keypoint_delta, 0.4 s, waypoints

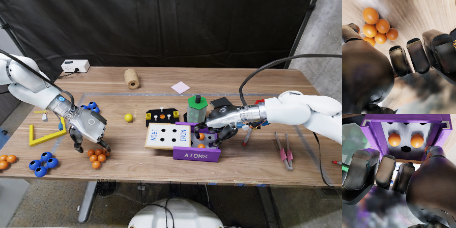R 120 542 373, -31 94 -15, 77 15 -63, 38, tips -24 -137 241, -23 -188 243, -3 -138 146, 20 -138 142, 36 -148 131. L -289 570 359, -17 99 -1, 98 17 7, 75, tips -38 125 232, -39 211 233, -6 148 137, 11 154 131, 27 162 117. Camera 631, -1 73 68, 100 1 0

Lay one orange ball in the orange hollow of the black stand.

R496504503502500495495499501i500500500 L500500499503502500494500500i500500500r500500500
